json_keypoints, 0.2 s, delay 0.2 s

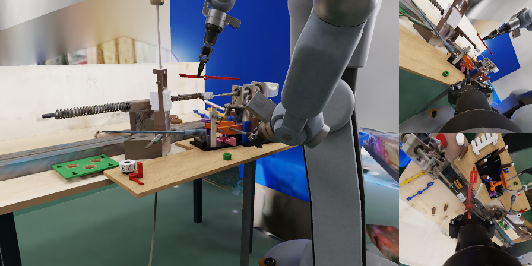R 478 -151 230, 25 19 -95, -46 89 6, 9. L 184 80 79, 53 -77 -35, -39 -59 71, 15. Camera -71 926 307, 44 -86 -25, -89 -45 0
{"right": {"points": [448.1, -174.5, 343.7, 484.7, -163.9, 229.0, 471.6, -138.4, 230.8]}, "left": {"points": [120.4, 173.1, 121.7, 176.9, 70.1, 91.7, 190.4, 90.7, 66.9]}}

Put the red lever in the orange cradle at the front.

{"right": {"points": [406.9, -151.7, 333.5, 441.9, -132.4, 219.9, 430.8, -115.8, 221.0]}, "left": {"points": [120.2, 173.1, 121.6, 179.6, 74.5, 86.3, 187.3, 86.3, 72.0]}}
